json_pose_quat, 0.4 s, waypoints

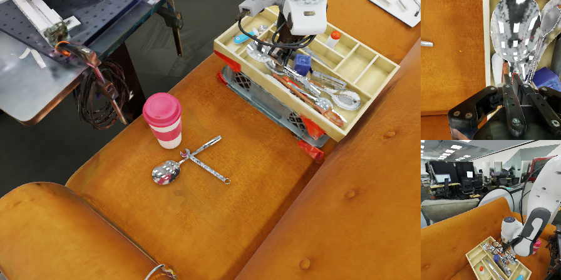R 501 200 188, 1 2 -100, 21 98 2, 9. Camera 611 -325 730, -25 38 -89, 85 53 -1
{"arm": {"position": [0.501, 0.200, 0.188], "rotation": [0.005, 0.104, 0.995, 0.010], "gripper": 0.009}}

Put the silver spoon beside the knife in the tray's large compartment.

{"arm": {"position": [0.502, 0.204, 0.164], "rotation": [-0.002, 0.117, 0.993, -0.003], "gripper": 0.000}}
